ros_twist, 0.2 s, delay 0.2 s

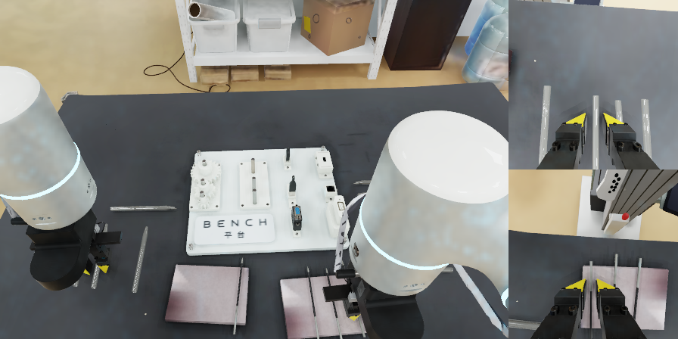R 382 -136 25, 0 0 -100, -10 100 0, 13. L 470 303 16, 0 0 -100, -7 100 0, 23. Camera 182 24 592, 66 0 -75, -1 -100 -1

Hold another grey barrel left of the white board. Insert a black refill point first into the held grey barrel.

right_twist: {linear: {x: 0.000, y: 0.000, z: -0.001}, angular: {x: 0.00, y: 0.00, z: 0.00}}
right_gripper: {position: 0.014}
left_twist: {linear: {x: 0.000, y: 0.001, z: 0.000}, angular: {x: 0.00, y: 0.00, z: 0.00}}
left_gripper: {position: 0.019}
